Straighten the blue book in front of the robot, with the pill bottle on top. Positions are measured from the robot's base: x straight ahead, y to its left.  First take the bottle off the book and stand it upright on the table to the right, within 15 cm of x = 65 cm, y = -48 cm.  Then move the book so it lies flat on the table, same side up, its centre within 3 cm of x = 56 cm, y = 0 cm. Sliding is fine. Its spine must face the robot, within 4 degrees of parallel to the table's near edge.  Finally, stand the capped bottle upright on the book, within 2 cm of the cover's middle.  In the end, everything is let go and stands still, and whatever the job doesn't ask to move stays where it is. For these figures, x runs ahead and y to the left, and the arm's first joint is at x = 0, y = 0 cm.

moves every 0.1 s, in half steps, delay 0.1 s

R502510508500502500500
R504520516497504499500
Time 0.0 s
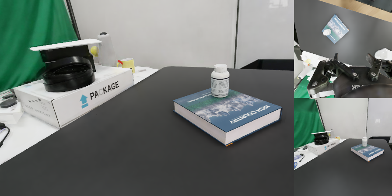C523 R536463342488597519469514406090e652405276

R511548539497510499500
R517570561495514498500
R523600587493520499500
R527618603493524499500
R530630613492526497500
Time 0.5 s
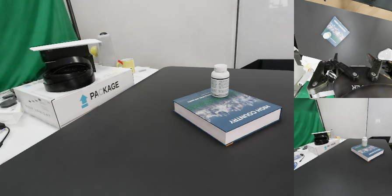C523 R539475352491599515461510408090e647403279

R531634614494526496500
R529634615494526496500
R528634614494526496500
R529634615494526496500
R529632615493526495500
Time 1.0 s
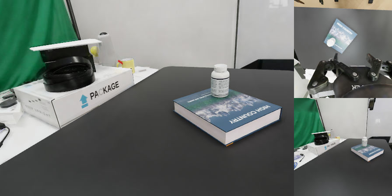C523 R545500372495599509446505416090e634399289

R527632616491526496500
R525632617491526496500
R521630622492526497500
R516628622490526498500
R513614610492522497500
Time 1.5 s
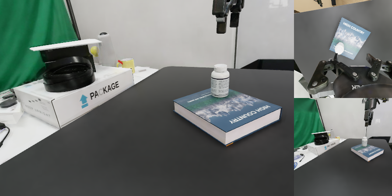C523 R552525390499600504432502427090e617400306

R509598598493518499500
R503570577496512500500
R498548559496506502500
R495522538
R493506526
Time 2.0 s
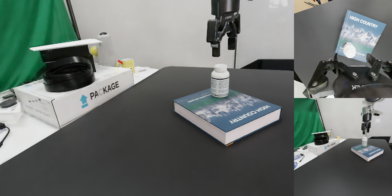C523 R555540402502600499426501433090e605404319

R494498519
R496494513
R497496513
R498496510
R499500507
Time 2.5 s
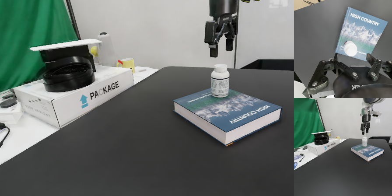C523 R554539404500600500426500433090e604405321

hold
hold
hold
hold
hold
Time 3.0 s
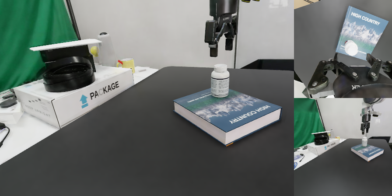C523 R554539404500600500426500433090e603405322

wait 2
R497518495
R494538492
R495562489
R497580490
R502586490
R504588491
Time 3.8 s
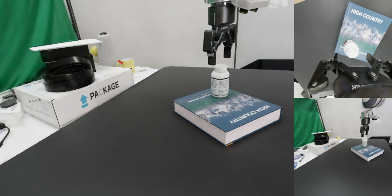C523 R553549404500600500426500433090e599408325

R505574493
R504560494
R504534494
R500514496
R500502496500500500460
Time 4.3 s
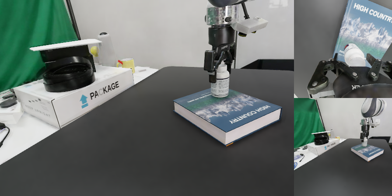C523 R553560404500600500426500433090e594413331

R499496498500500500460
R499496498500500500460
R499496498500500500460
R500496496500500500460
R501496497500500500460
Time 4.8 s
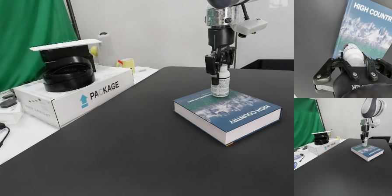C523 R553560404500600500426500433056e594413331

R501496497500500500460
R501496497500500500460
R501496497500500500460
R501496497
R501496497
R501496497
R501496497
R503484496
R504472498
R504450498
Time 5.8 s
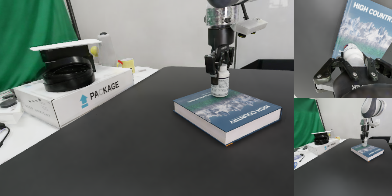C523 R552559404500600500426500432056e595412330

R506434495
R510444493
R513462491
R515482490
R516496487498504496490
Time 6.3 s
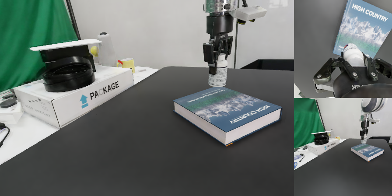C523 R551551405498600501427499432056e598409327

R515502490497504495490
R513500491498504496490
R510498493
R506496495
R502496495
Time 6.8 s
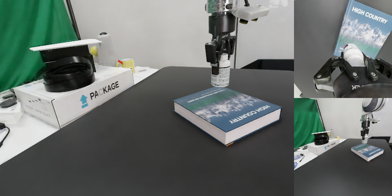C523 R553551404500600500426500433056e598409326

R498496496
R496498497
hold
hold
hold
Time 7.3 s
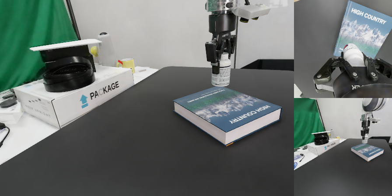C523 R553551403500600500426500433056e599408326

hold
R503502523
R502502544
R504502592
R504504637
R506510676
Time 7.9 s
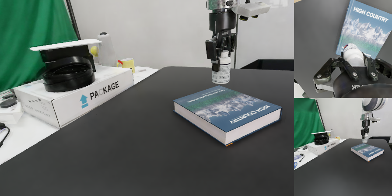C523 R555548410500600501425501434056e598411329

R505520701497494499490
R500528710496494500490
R492534712496494502490
R488536712495494503490
R484538709496492504490
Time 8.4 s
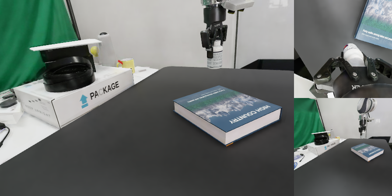C523 R560546444502600502425503434056e595423344

R482556691496492504490
R480576674496492506490
R475610624495494507490
R472636586496494509490
R471634550496494509490
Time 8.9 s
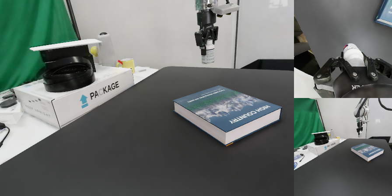C523 R561554470504600501425504434056e592443360

R472616530497494508490
R473588522498494510490
R475568522499494512490
R477548521501496511490
R480538519501496511490
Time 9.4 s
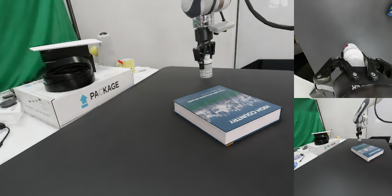C523 R560567471505600499426504433056e591455365

R481532516501496511534
R482530513501496511534
R484530513499496512534
R485532510499496512526
R489532510500496509517
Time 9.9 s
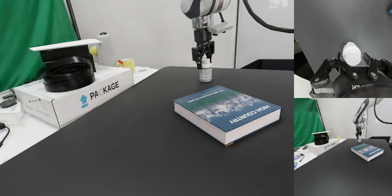C523 R559568472503600499426502433083e591457366

R493526508501498506508
R494516505
R493504504
R496496500
R497492499
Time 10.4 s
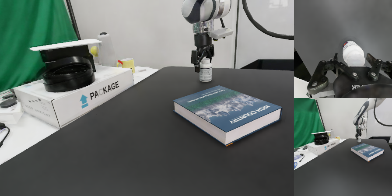C523 R558572474500600500426500432090e592460367

R501494497
R502496495
R504498494
R504498494
R504498494
R504498494
R504498494
R504498494
R504498494
R504498494
R502498495
R503496496
R501496497
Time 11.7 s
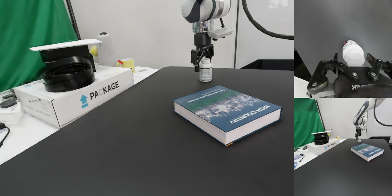C523 R558571473500600500426500432090e592460367

R501496497
hold
hold
hold
hold
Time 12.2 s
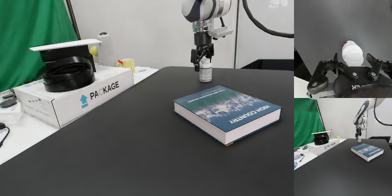C523 R558571473500600500426500432090e592458367

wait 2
R501474502
R501448502
R501402493
R504364480
R519382426
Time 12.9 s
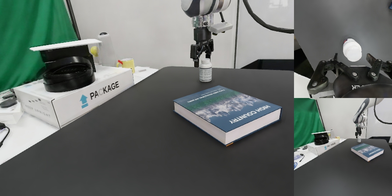C523 R557561474499600502426501432090e592452364

R533414374
R545458327494498496500
R552486304
R563512278494498496500
R575532261493498495500
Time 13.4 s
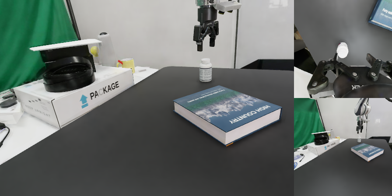C523 R559544457497600504426501432090e595429351

R583544250490498494500
R585544249490500494500
R577532262495500494500
R562508290
R548494315
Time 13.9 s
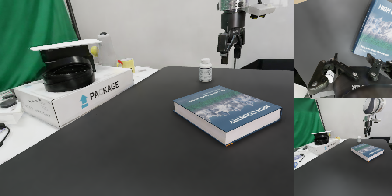C523 R572553415500600497427498432090e602411333

R539492328507502501500
R536510341507502501500
R536526348507502501500
R533538360508502503500
R528544372508502503500
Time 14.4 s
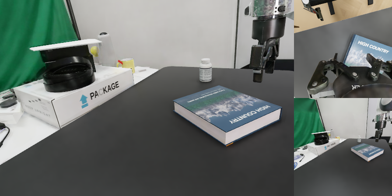C523 R581559380501600496427498432090e610403319

R517534404508502503500
R506522432508502503500
R492506475506502504500
R482494504506502504500
R477488525507504505500
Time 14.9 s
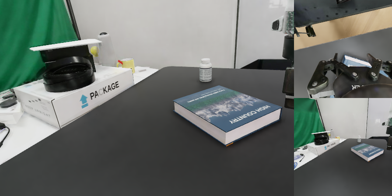C523 R587566362502600497428499431090e610402316

R473486531507504505500
R475486530506502504500
R475486530506502504500
R479488529505502502500
R485492523
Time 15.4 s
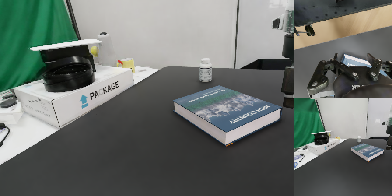C523 R585565364500600499427500432090e611402315

R492498515
R497502508
R501504502
R504504500
R506506499
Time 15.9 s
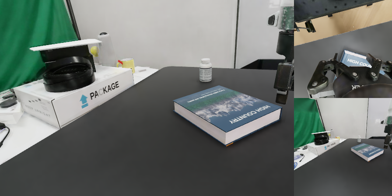C523 R583564366500600501427500432090e611402315

R506506499
R506506499
R504504500
R504504498
hold
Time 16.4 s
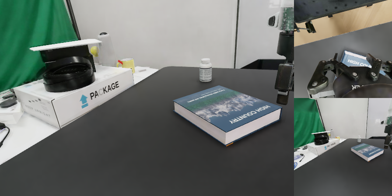C523 R583564366500600500427500432090e611402315

hold
hold
hold
hold
hold
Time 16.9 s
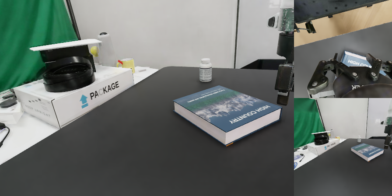C523 R584565366501600500426500432090e609403317

hold
R500520500
R500540500
R499564503
R498580505
R499588507
R498590510
R485570514
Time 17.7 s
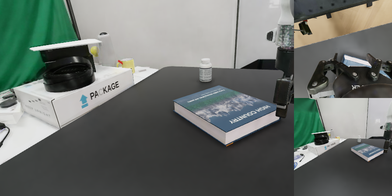C523 R583576365501600498426500433090e603408327

R471550522
R461528524
R456512524506498504500
R454502512505498502500
R453498499
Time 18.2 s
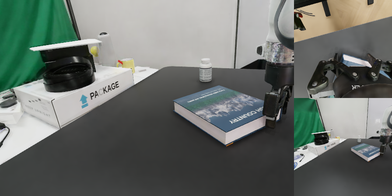C523 R578582368500600499427499432090e596414334

R430494477503512501500
R410492463503526501500
R382492456503536501500
R360492452503540501500
R346492456503542501500
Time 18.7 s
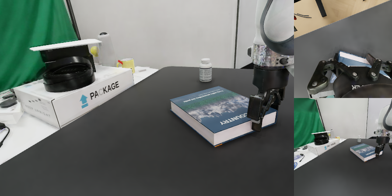C523 R566581363501600499417500443090e589414329

R342496461503544501500
R341498473504544503500
R342500483504546503500
R344500498504546503500
R500500500500500500500
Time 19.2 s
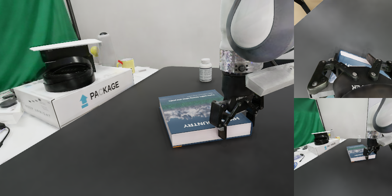C523 R547580357501600499408501461090e581415320

R500500500500500500500
R507500501
R506500499
R506500499
R510508502504496503500
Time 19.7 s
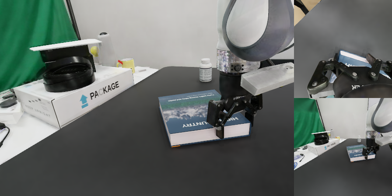C523 R547580357502600498407501463090e580416320

R514514502507494505500
R502512504507496505500
R490508503506498504500
R458500501504508503500
R428494500504516503500
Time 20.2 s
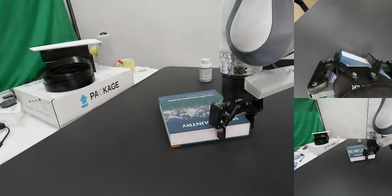C523 R547581357500600499408500460090e580416321

R402494500503526501500
R376494502504534503500
R500500500500500500500
R500500500500500500500
R512500501
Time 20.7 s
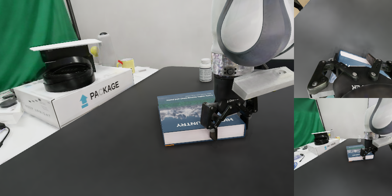C523 R543581357501600499406501465090e578417319

R510500502
R506500499
R505500497
R507502501503498501500
R510504502504498503500
R499502503
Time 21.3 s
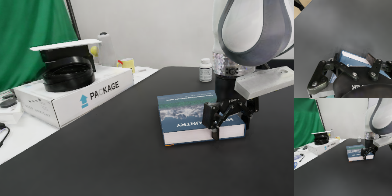C523 R544581357501600499407501464090e578417320

R490500503
R478496505
R468494507
R450494507504506503500
R436494505503512501500
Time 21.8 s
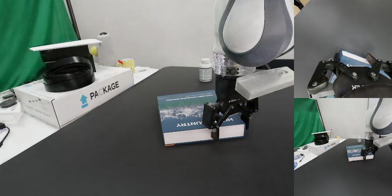C523 R543581357500600499407500464090e578417319

R425496506503520501500
R408496508503524501500
R399498513502526504500
R394498515502526504500
R394498520502528504500
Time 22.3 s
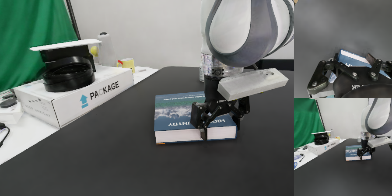C523 R535581357501600499403501474090e575418317

R393498523504528503500
R394498526504528503500
R394498529504528503500
R395498531504528503500
R395498532504528503500
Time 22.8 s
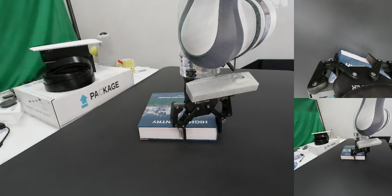C523 R523580359501600499401501489090e570422314

R395498537504528503500
R396498539504528503500
R401500539504526504500
R407500538506524504500
R500500500500500500500
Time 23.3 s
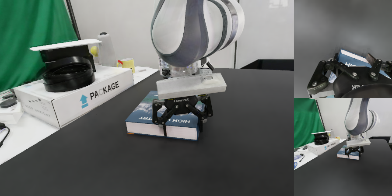C523 R514580362501600498400501501090e567425314

R500500500500500500500
R506500499
R504498498
R504498498
R516498483
R526498467
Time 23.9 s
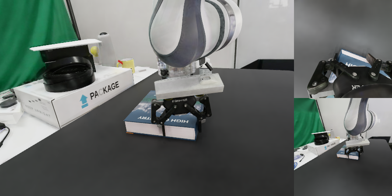C523 R514580362501600498400501501090e567424313

R530476449
R526450436
R512400429
R499358427
R490366489502506504500
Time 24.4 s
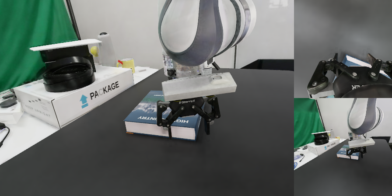C523 R516574355502600499400502499090e571420311

R487390549498510501500
R488432614498512501500
R484466656499512498500
R475488674499510498500
R464502679500506496500
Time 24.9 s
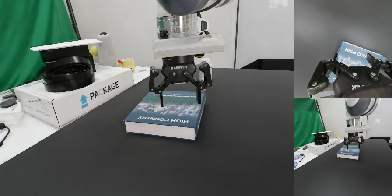C523 R514559373499600499400499505090e577416313

R456510679500506496500
R448514678500506496500
R443514676498506496500
R439514678
R437514677497504499500
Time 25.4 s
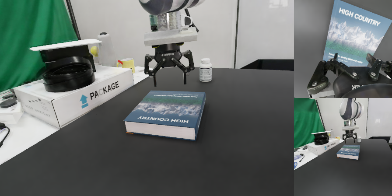C523 R511559407500600501401500510090e571428327

R434514676498506501500
R437530641
R441546606
R447544556
R453532522
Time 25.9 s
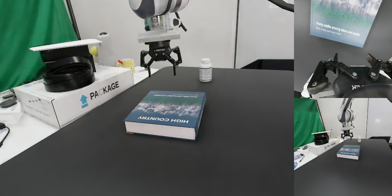C523 R507563434501600502401500514090e567444341

R455514500
R462500490
R470492493
R482490496
R493494499
